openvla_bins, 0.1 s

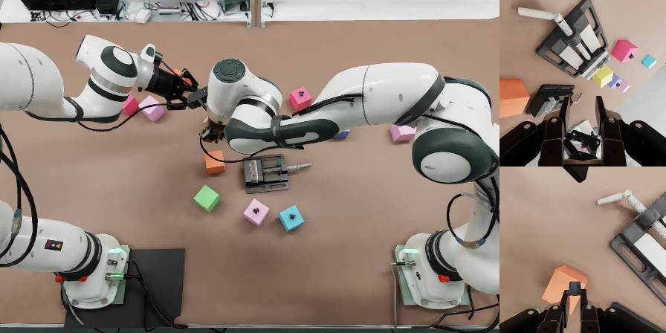R -103 -91 984, -17 33 93, 80 -51 33, 16. L -163 -217 986, 73 22 64, 52 -79 -32, 32. Camera 1035, -1 -36 -93

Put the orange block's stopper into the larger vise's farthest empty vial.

132 122 127 125 128 142 46 133 131 126 134 140 128 89
